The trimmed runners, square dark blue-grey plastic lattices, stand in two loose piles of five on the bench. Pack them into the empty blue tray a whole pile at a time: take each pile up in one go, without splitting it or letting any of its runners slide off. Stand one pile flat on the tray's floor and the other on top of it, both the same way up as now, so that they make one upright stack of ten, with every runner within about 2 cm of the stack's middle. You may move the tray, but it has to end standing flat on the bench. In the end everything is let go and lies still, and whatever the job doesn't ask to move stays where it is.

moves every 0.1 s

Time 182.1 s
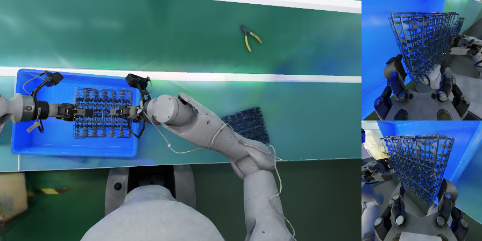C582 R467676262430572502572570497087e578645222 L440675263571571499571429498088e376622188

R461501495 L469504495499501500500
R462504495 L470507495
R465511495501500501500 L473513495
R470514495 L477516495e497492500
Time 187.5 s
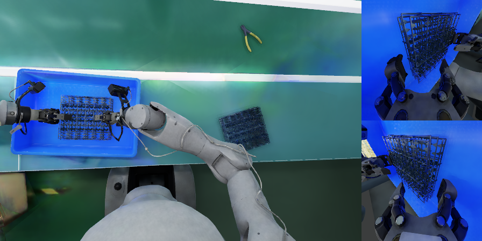C582 R449700258429571502571571498085e563650219 L415700261571570497570429497086e375617194

R501502501 L497501500
hold
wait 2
R500489500 L499489500
R501478500 L499478500
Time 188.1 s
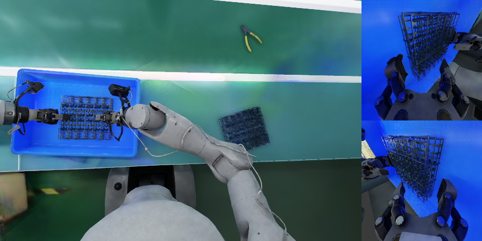C582 R450698259430571502571570497085e563650220 L414697261571571497571429498086e374616193

R500466500 L499469501
R500463500 L500466500
R500461501 L500464501
R501461501 L500464500
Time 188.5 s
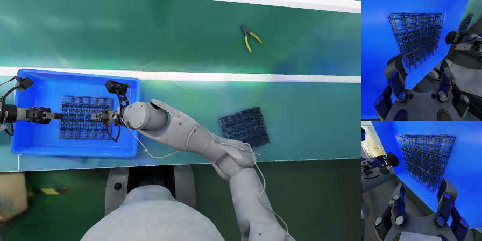C582 R450685259430571502571570497085e565648222 L414684260571571497571429498086e371609190

R510465500 L509468499
R518468499 L518472498
R528481499500499499500 L529483497501499500500
R532491499500498499500 L533492496
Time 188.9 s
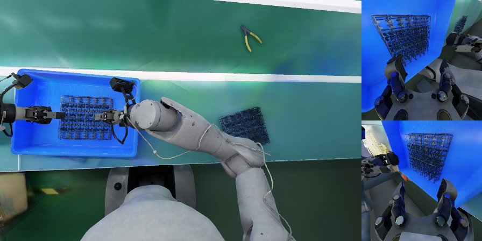C582 R458675258430572501572570498085e572645224 L422675260570571499571430499086e369603187

R536498500501498499500 L537498493500499499500
R536500500501498499500 L537500493
R536500499 L537501492499499500500
R536500499500498499500 L537501493
